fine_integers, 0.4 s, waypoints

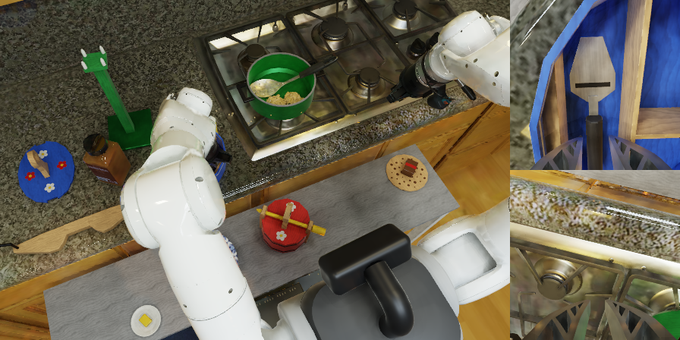R 404 -392 207, 37 -8 -92, -16 98 -15, 10. L 515 86 33, 13 -10 -99, 72 69 3, 20. Camera 1 194 977, 42 -20 -89, -43 -90 0
40411,-39242,20688,-2611,27497,-1694,1013,51532,8649,3280,11760,27329,-645,1955

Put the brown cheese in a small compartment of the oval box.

36476,-41460,13040,2437,27413,-2078,5189,51073,10933,9625,11266,27310,-468,1928
